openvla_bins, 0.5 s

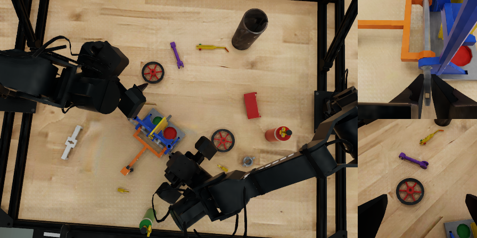R -111 -107 609, 54 -32 78, 67 72 -17, 80. L -15 106 704, -53 -36 76, 64 -76 9, 7. Camera 756, 0 -12 -99

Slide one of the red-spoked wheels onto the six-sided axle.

144 106 161 139 128 135 254 128 128 128 128 128 128 0
